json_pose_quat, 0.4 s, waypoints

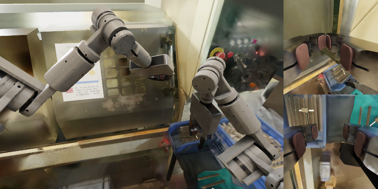R 494 -301 167, 3 -13 -99, -98 -18 0, 76. L 717 -131 426, 68 -40 -62, -29 -92 27, 20. Base. Camera 58 1 806, 80 0 -60, 0 -100 0
{"right": {"position": [0.494, -0.301, 0.167], "rotation": [0.042, 0.766, -0.639, 0.052], "gripper": 0.076}, "left": {"position": [0.717, -0.131, 0.426], "rotation": [0.187, 0.896, -0.082, 0.394], "gripper": 0.020}, "base": [0.000, 0.000, 0.000]}

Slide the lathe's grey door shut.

{"right": {"rotation": [0.042, 0.767, -0.639, 0.052], "gripper": 0.075}, "left": {"position": [0.721, -0.148, 0.423], "rotation": [0.193, 0.896, -0.082, 0.393]}}
